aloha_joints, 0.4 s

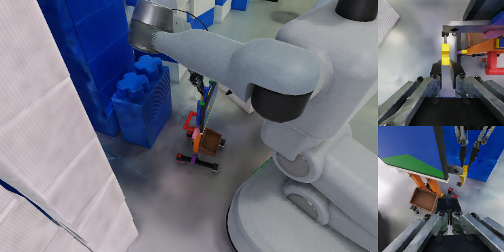R joints 40 27 -127 121 70 14 3, 345 -97 311, 38 71 -60, 83 -54 -11, 2. L joints -27 -80 90 -65 -28 -16 67, 445 -44 280, -31 -18 -93, -50 87 0, 13. Camera -143 566 1000, 50 -44 -75, -66 -75 0
[-0.465, -1.398, 1.565, -1.128, -0.493, -0.272, 1.166, 0.13, 0.703, 0.466, -2.220, 2.115, 1.222, 0.240, 0.052, 0.02]

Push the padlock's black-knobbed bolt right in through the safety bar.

[-0.426, -1.415, 1.539, -1.083, -0.553, -0.319, 1.206, 0.00, 0.703, 0.466, -2.220, 2.115, 1.222, 0.240, 0.052, 0.01]
